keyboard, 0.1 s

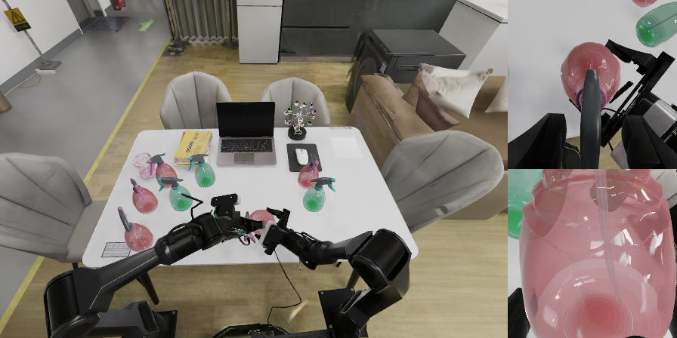R 37 762 407, -62 39 68, 41 -58 70, 83. L -23 644 338, 37 79 49, 92 -37 -12, 39. Camera 864, 0 75 66, 100 0 0

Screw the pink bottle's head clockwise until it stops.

R> x16 L> d1 f2 w1 x1
